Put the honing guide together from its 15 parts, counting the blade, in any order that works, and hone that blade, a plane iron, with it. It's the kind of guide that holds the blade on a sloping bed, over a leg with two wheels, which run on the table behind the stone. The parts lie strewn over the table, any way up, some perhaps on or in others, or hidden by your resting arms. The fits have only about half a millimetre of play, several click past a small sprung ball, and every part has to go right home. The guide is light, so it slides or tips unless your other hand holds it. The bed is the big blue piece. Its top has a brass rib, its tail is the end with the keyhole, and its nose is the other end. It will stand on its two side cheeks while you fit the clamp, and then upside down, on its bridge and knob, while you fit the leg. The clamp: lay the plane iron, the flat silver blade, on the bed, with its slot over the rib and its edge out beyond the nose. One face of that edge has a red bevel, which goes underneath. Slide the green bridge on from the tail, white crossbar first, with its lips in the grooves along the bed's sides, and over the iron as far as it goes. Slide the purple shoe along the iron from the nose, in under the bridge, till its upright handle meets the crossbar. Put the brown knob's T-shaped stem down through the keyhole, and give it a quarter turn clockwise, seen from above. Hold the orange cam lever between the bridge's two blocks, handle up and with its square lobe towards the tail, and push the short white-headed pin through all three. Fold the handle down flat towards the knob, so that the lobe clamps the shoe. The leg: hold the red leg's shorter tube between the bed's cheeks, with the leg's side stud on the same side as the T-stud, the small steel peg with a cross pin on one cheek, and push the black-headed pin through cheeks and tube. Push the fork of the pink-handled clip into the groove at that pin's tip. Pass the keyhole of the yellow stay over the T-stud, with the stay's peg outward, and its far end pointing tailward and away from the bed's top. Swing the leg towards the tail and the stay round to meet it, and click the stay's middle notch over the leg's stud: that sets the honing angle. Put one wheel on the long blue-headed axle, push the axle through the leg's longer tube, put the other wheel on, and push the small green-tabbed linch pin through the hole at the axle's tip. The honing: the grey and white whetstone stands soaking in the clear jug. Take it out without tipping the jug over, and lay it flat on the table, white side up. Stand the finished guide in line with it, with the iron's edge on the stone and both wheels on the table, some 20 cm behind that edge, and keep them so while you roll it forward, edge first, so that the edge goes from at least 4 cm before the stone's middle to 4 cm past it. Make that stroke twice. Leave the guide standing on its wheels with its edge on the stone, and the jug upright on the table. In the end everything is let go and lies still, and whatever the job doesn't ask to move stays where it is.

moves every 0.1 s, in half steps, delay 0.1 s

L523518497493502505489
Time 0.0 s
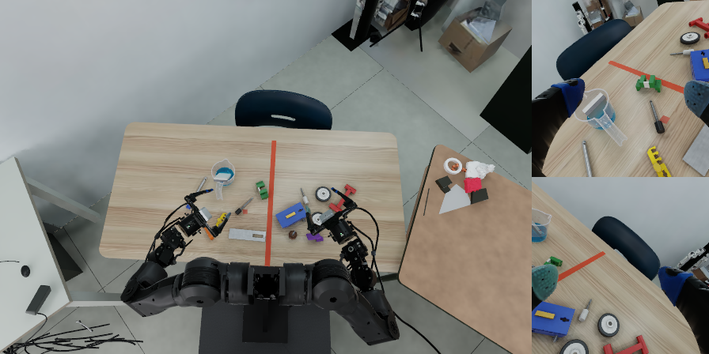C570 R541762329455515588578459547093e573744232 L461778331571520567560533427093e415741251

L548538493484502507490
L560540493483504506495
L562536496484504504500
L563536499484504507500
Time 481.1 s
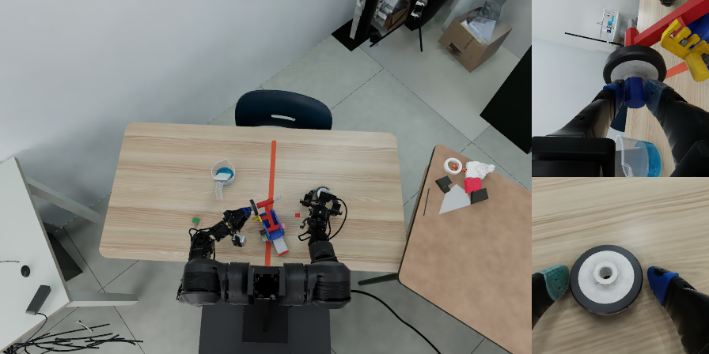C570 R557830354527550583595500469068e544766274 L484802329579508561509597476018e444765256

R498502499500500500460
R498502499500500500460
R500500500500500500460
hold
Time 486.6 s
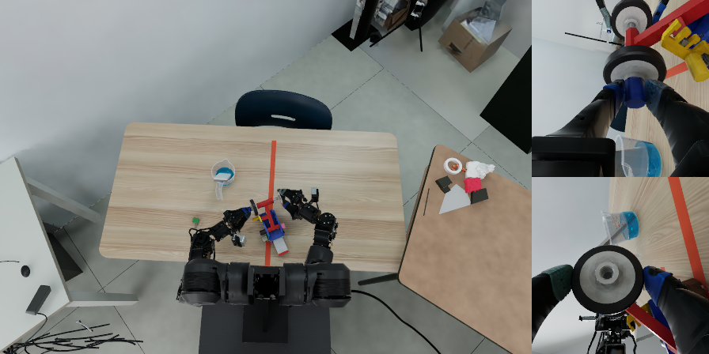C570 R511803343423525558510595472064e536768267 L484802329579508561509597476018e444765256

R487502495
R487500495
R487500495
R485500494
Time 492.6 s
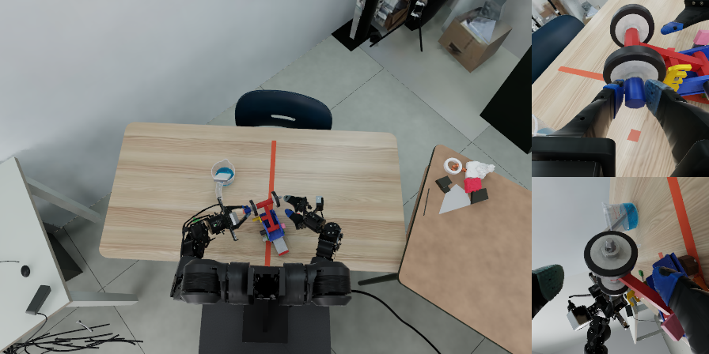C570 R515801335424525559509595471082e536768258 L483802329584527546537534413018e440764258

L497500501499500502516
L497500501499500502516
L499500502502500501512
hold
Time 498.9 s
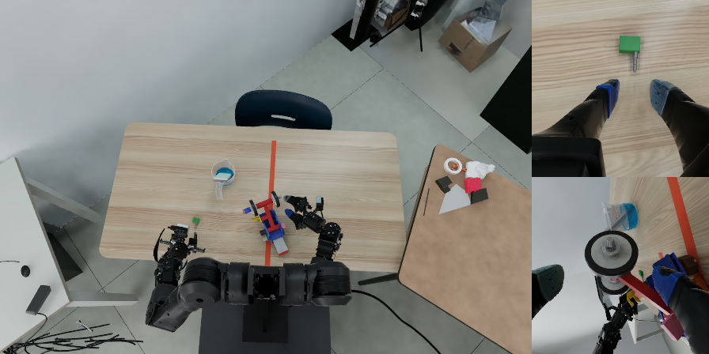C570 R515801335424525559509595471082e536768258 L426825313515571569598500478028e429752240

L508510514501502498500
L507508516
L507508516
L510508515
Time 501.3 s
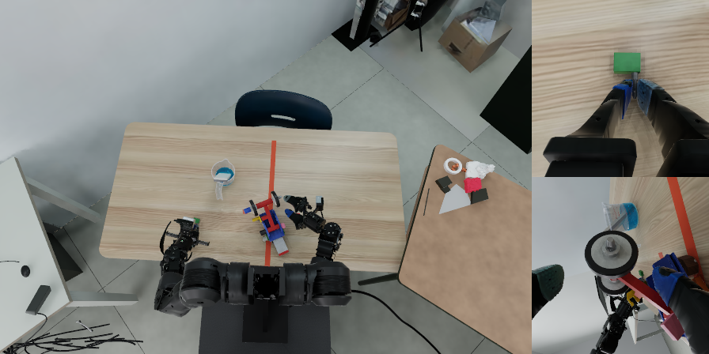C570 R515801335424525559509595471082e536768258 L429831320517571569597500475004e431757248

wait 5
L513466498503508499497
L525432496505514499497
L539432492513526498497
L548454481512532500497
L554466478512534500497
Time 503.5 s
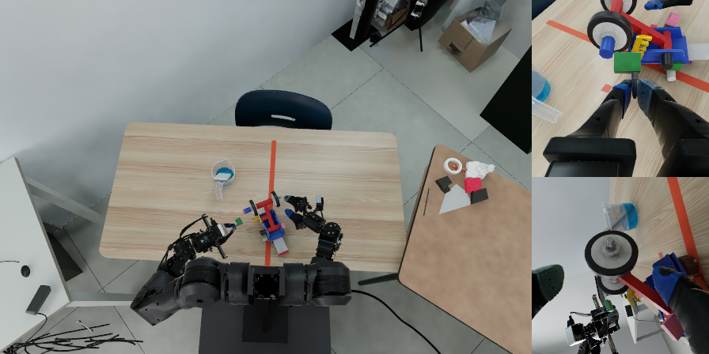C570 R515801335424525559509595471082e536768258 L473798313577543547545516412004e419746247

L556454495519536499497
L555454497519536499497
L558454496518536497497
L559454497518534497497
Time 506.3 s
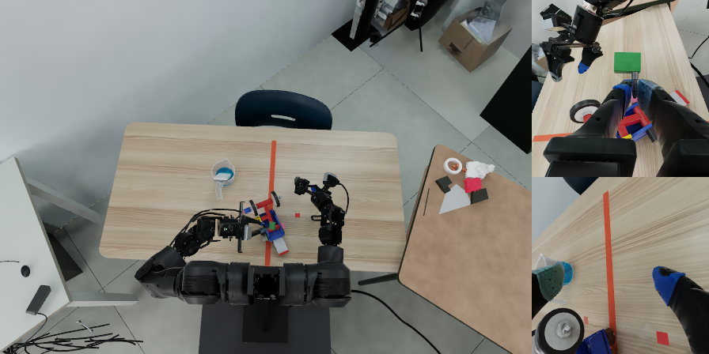C570 R535801358465554576578562491082e547767266 L499779308594532508495539408004e419748264

R546394580556496426500e540484530
R530372573562492428500e540482530
R511356562570488427500e541478528
R487346546572484426500e541476528
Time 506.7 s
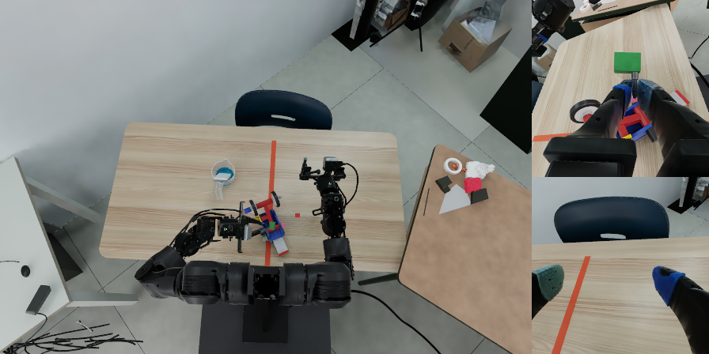C570 R545779374487530594599514509082e555764272 L499779308594532508495539408004e419748264

R460346525574476427500e542474527
R435350504575470430500e541472526
R415368479575464430500e540470523
R397390455572456431500e539468520
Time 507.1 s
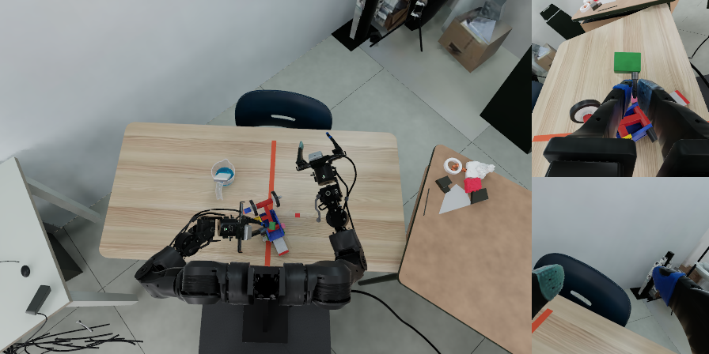C570 R536749378474486596588456518082e563759277 L499779308594532508495539408004e419748264

R388422433567452432500e538466517
R389452416563448435500e538464515
R395486402557444433500e534464513
R409518394550442434500e533464510
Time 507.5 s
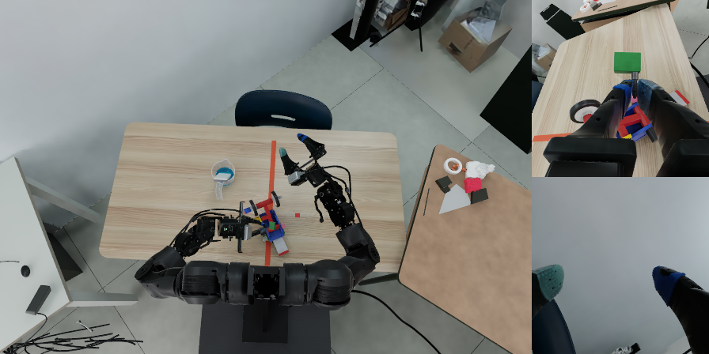C570 R513735363432469566550414511082e570752280 L499779308594532508495539408004e419748264

R428542389543442437500e530466508
R449562388535442439500e528466504
R471576393529444441500e526468503
R492582401526448443500e524468502
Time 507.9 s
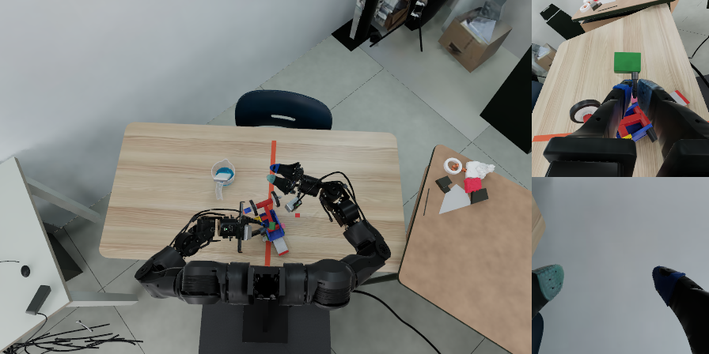C570 R500744340403493523506400495082e576746281 L499779308594532508495539408004e419748264

R511584409519452446500e522470499
R525580417513456450500e520472498
R535572428509462457500e517476498
R539562440508466463500e514480496
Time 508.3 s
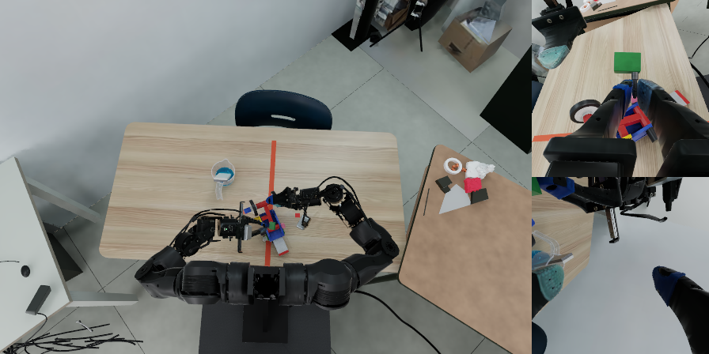C570 R502761322404528491474406479082e580741281 L499779308594532508495539408004e419748264

R541554450506472466500e511482497
R535540463503478474500e508486498
R528528472502484480500e505490499
R516516484502490489500e503494499
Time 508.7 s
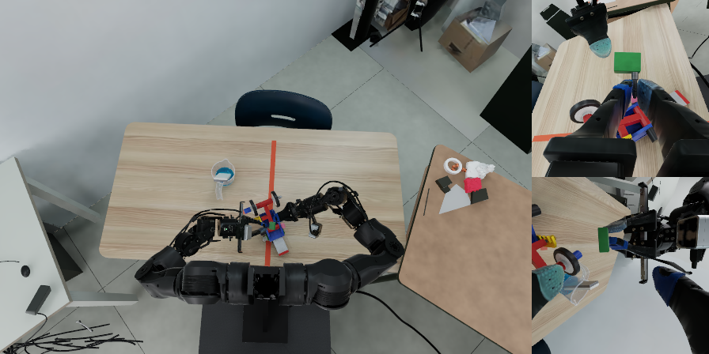C570 R509771313415548476460413471082e582738280 L499779308594532508495539408004e419748264

R507506492500494496500e502496501
hold
hold
hold
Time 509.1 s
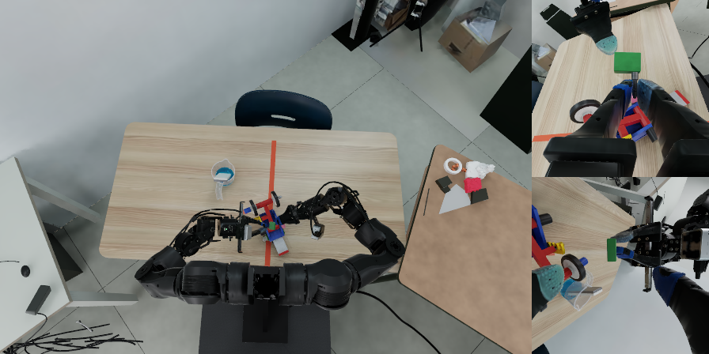C570 R511772311418550473458415469082e582737280 L499779308594532508495539408004e419748264

hold
R501500498501500498460
R503500499501500498460
R503500499501500498464
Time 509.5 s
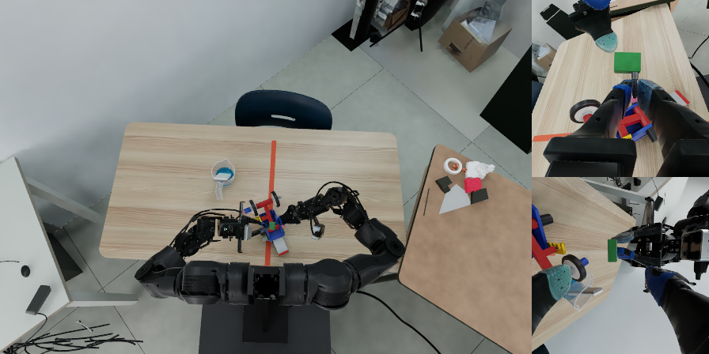C570 R511772311418551473458415469058e582737280 L499779308594532508495539408004e419748264

R500500500500500500484
R500500500500500500494
hold
hold
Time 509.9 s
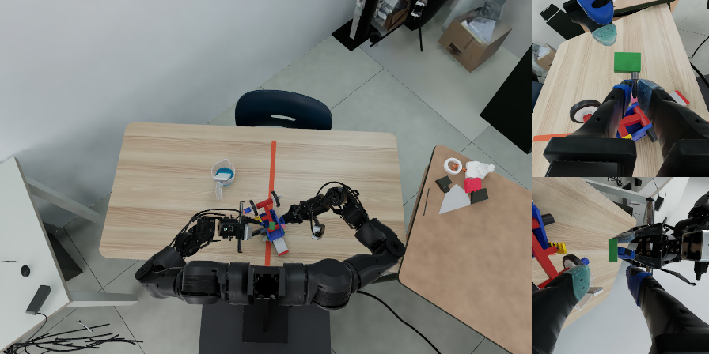C570 R511772311418551473457415468032e582737280 L499779308594532508495539408004e419748264

R495502497
R490506497
R487508495
R485508494
R484508491
R484508491
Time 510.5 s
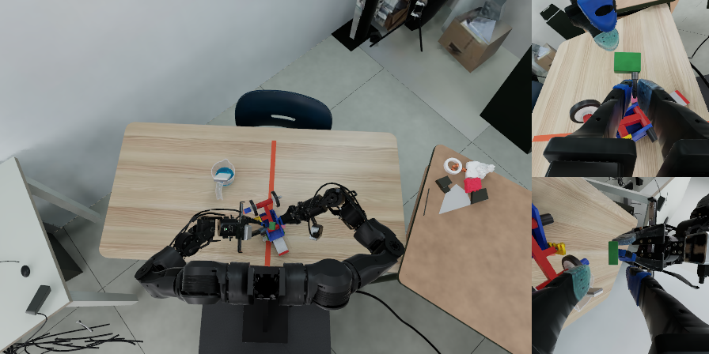C570 R509773311419552474457416468032e582737281 L499779308594532508495539408004e419748264

R483508493
R483508493
R484506491499498502500
R484508491
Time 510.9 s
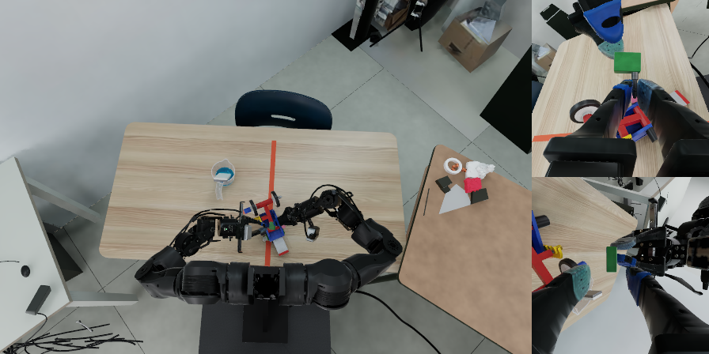C570 R507775310419552473457416468032e581738281 L499779308594532508495539408004e419748264

R483508493
R483508493
R484508491
R486508492
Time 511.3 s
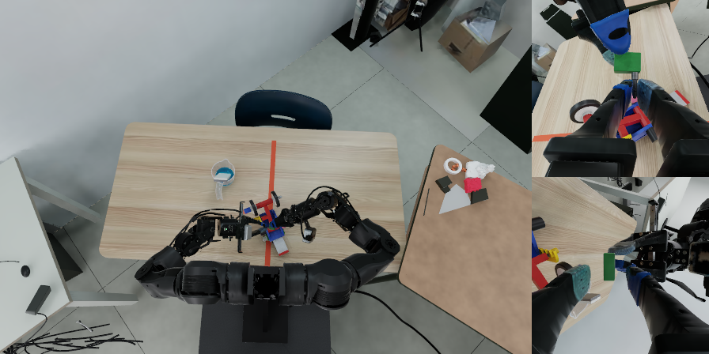C570 R504776309418551473458416467032e580740282 L499779308594532508495539408004e419748264

R484508491
R487506495
R491504495
R496502495
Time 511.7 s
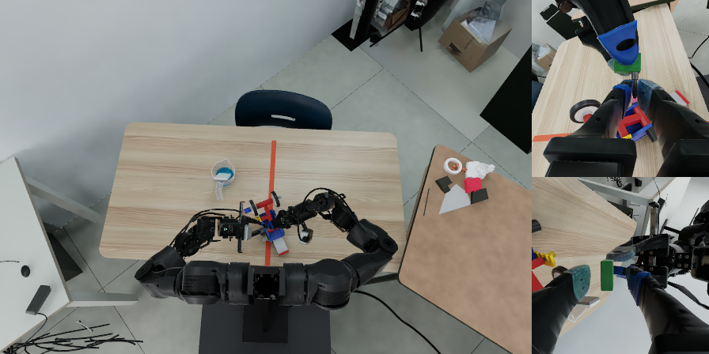C570 R502777308419551473458415467032e579741282 L499779308594532508495539408004e419748264

R498502496
hold
R498502499500498500468
R498502499500498500468
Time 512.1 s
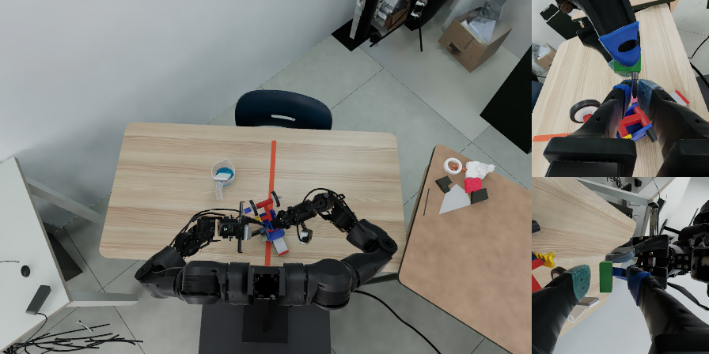C570 R501777308419551473458415467025e579741282 L499779308594532508495539408004e419748264

R500500500499500502483
R500498500499500502492
R500500500500500500492
R500500500500500500492
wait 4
L500500500502500501514
L500500500500500500514
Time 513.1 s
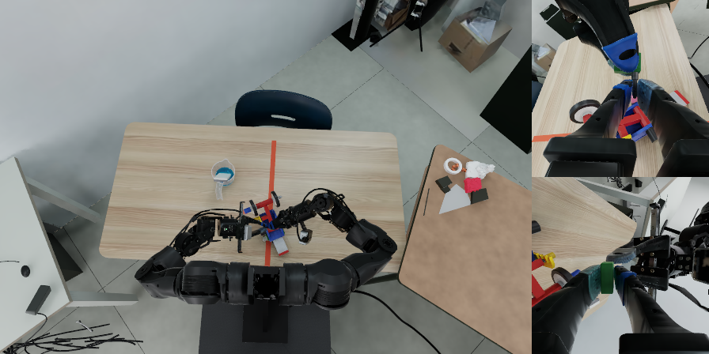C570 R501777308419551473458416467009e579741282 L499779308594532508494539408005e419748264

L498500499500500500510
hold
hold
hold
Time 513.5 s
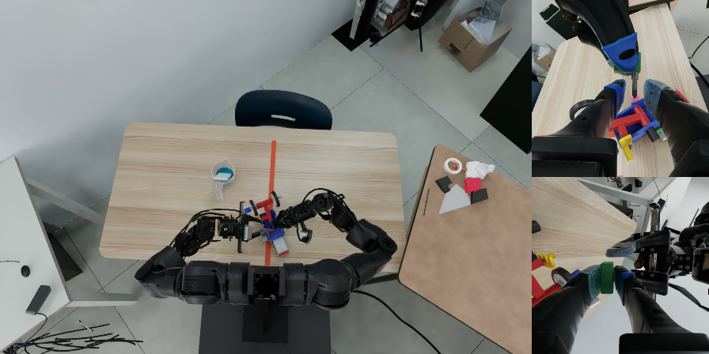C570 R501777308419551473458416467009e579741282 L499779308594532508494539408017e418748264

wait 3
L482496499
L468492500499498502500
L461494500
L476496498e476464509
L480498498e479464513
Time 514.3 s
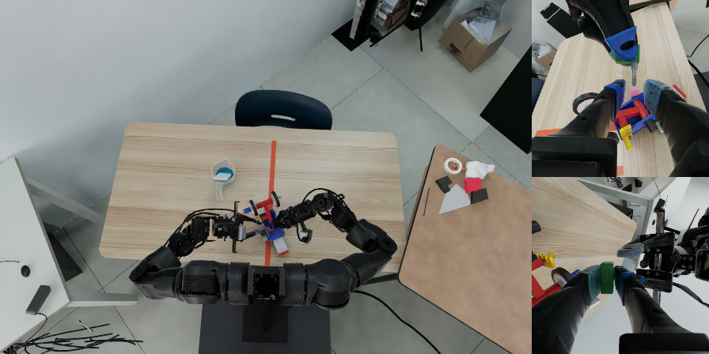C570 R501777308419551473458416467009e579741282 L495778308594533509495538408017e416744263

L479494497
L479490504
L483494502
L483494502
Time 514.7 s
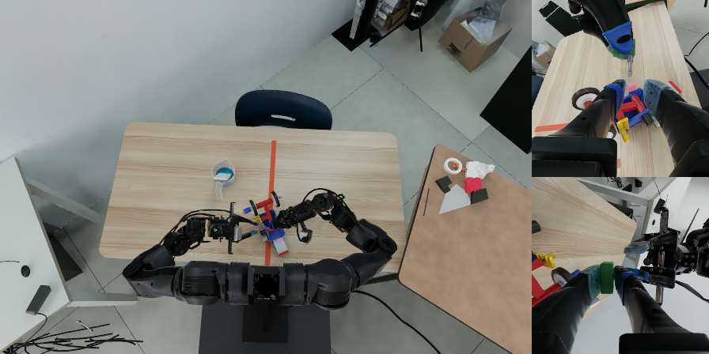C570 R501777308419551473458416467009e579741282 L492777307594533508494538408017e413739265

L483494502e488472509
L483494502e488472509
L487496502
L493496505
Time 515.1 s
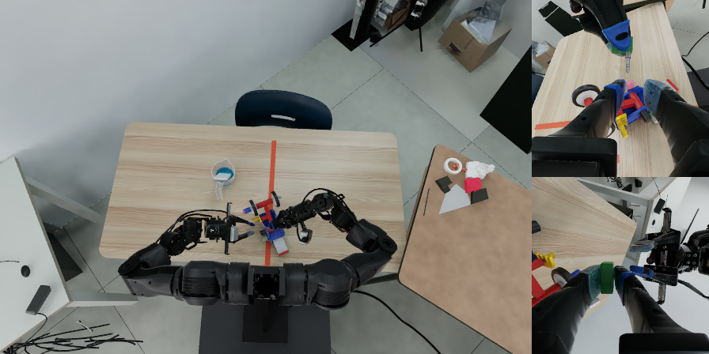C570 R501777308419551473458416467009e579741282 L489776307594533508494537407017e411735265

L498498503
hold
hold
R506506510495514504492 L492508509499494497524
R513514521490530506492 L487520515498488496524
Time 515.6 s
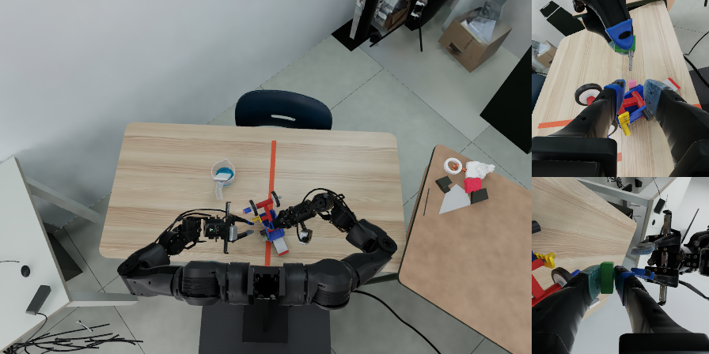C570 R501777308418550473458415468009e579741282 L488776308594533509495538408022e411735265

R520522525486536504492 L485528519497486498512
R523522525486538504492 L487528515496488495500
R523522525486538504492 L488528516496486495500
R524524526486536504492 L487530515496486495500
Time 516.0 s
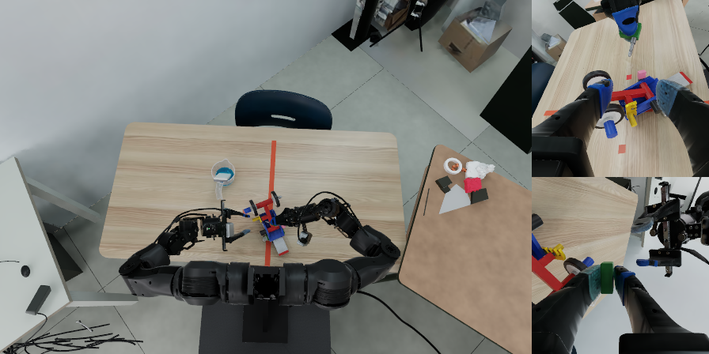C570 R504780313411544490457411486009e581741277 L485780312593531517504538408040e412736265

R523522525485536505492 L488530514496486495500
R523522525485538505492 L487532515495486497500
R523522525486536504492 L488530514494488494500
R523522525486536504492 L488530514496486495500
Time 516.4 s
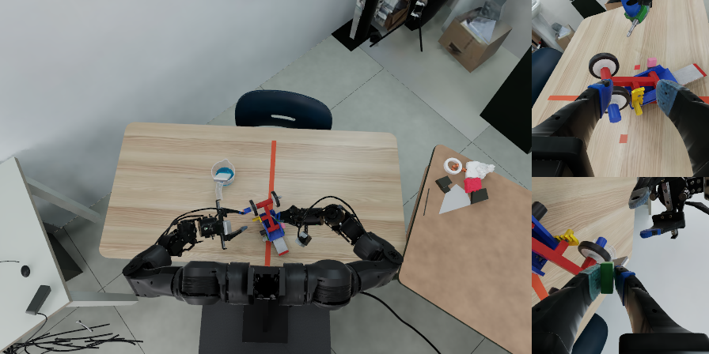C570 R507784318409540509460408505009e583742273 L481785316592530526514537408040e413739265

R523522525485536505492 L487532515496486495500
R522524522484536504492 L488530514494488494500
R524524523486536504492 L487530515496486495500
R522522522486536504492 L488530516496486495500
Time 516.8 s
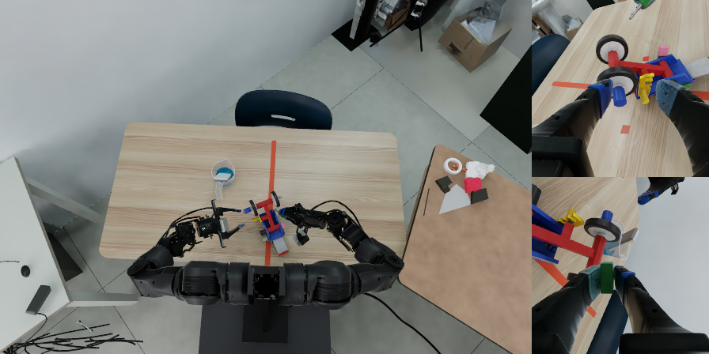C570 R511788323412538528469408524009e583742269 L478791320590528534523534409040e415743265

R522522522486536504492 L487532515496486495500
R522522522485534505492 L487530518496486495500
R511524520491522504492 L493522512498490496500
R502524517495512501492 L498514508499494497500
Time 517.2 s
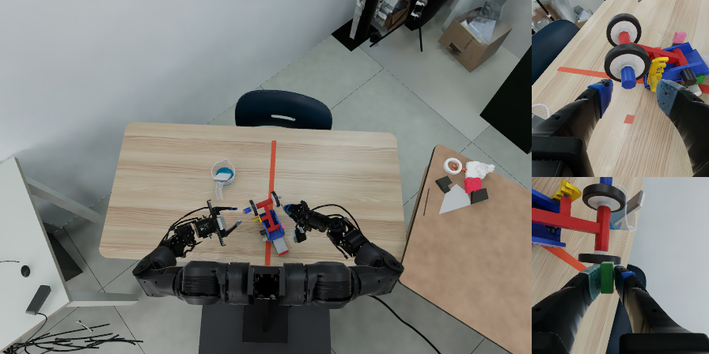C570 R515792328419538545479410538009e583744267 L474797323587527541532532411040e417746265

R497520517497508501492 L499508506499496497500
R498516515 L500508504498496499500
R496512514500504500492 L500506504
R497510512 L500506504499496497500
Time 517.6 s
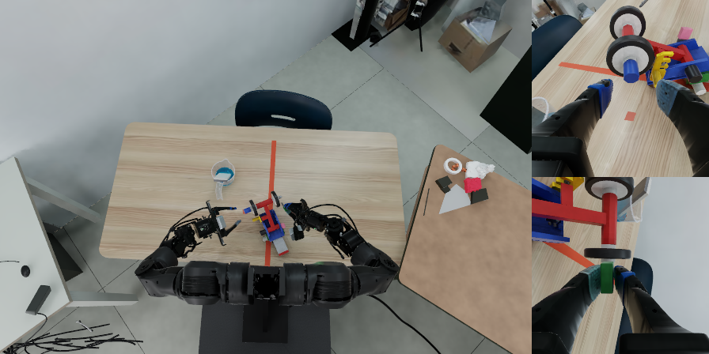C570 R515796330422539549482411542009e580747268 L474798324586527543535531412040e418747265

R497510512499504502492 L499506506
R499512513 L500504504
R498508511 L500502504501498498500
R498502508
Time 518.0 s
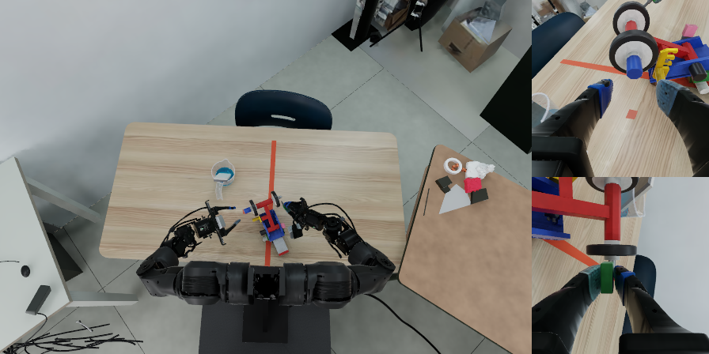C570 R515798333423539550483411543009e579748268 L473799325585526545537530412040e419748265

R498498503
hold
hold
hold
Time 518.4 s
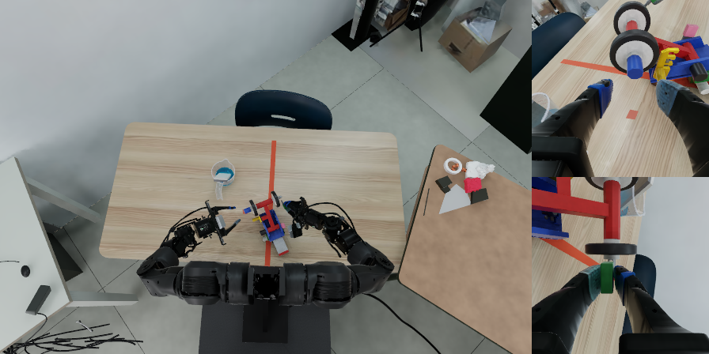C570 R515799333423539551483411543009e578749269 L473799325585526545537530412040e419748266

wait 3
L506502501
L511506504
L513506505
L515506506
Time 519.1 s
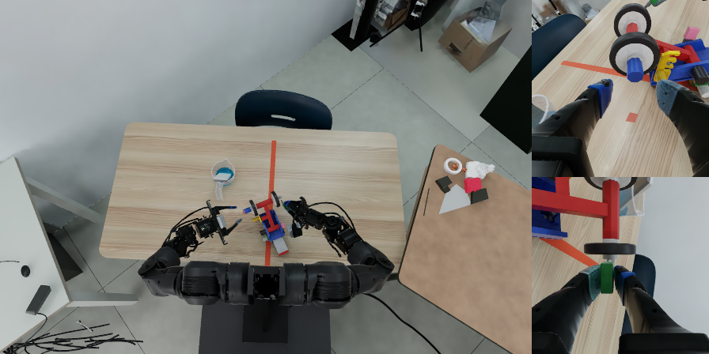C570 R515798333423539551483411543009e578749269 L474800326586524546538530413040e420749266

L515506506499500502500
L515506506
L515506506
L515506506
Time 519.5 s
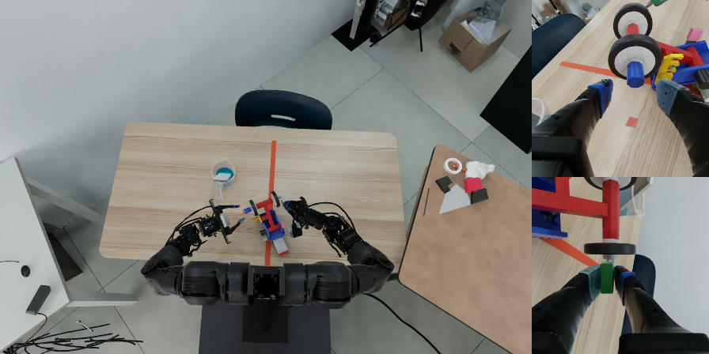C570 R515798333423539551483411543009e578749269 L477801327585525546538530413040e421751267

L513506505
L513506505497502501500
L515508506
L515506506
